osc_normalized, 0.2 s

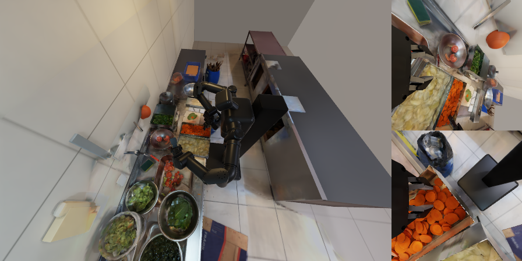R 183 -118 38, 11 -1 -99, 64 76 6, 43. L 448 240 231, 30 -64 -71, -91 -43 0, 49. Camera 239 648 1185, 4 -53 -85, -99 -10 1

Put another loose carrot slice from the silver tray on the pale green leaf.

[0.005, 0.000, -0.030, 0.000, 0.000, 0.000, 0.19, 0.000, 0.000, 0.000, 0.000, 0.000, 0.000, 0.06]
